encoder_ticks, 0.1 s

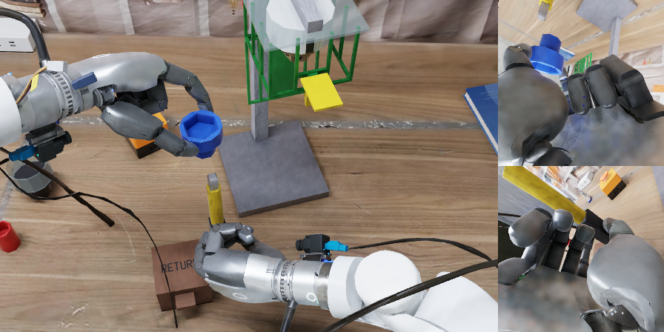R joints -42 -50 -48 -129 -152 22 -19, 431 81 151, 90 38 -21, 39 -92 -4, 19, tips -45 -145 237, -46 -176 237, -11 -127 172, 11 -127 167, 23 -134 139. L joints 53 68 -4 -136 -13 15 -32, 449 102 356, -8 -50 -86, 99 -15 0, 47, tips -76 137 221, -77 198 222, -32 148 128, -13 150 125, 2 166 111. Camera -5 -6 892, 60 6 -80, 7 -100 -2
1573,1485,1501,578,322,2300,1829,19,-45,-145,237,-46,-176,237,-11,-127,172,11,-127,167,23,-134,139,2655,2824,1997,506,1897,2223,1685,47,-76,137,221,-77,198,222,-32,148,128,-13,150,125,2,166,111

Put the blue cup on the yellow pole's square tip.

1580,1487,1503,572,326,2305,1827,0,-45,-145,237,-45,-176,237,-11,-127,172,11,-127,167,23,-134,139,2662,2823,1991,503,1895,2210,1679,28,-76,137,221,-77,198,222,-32,148,128,-13,150,125,2,166,111
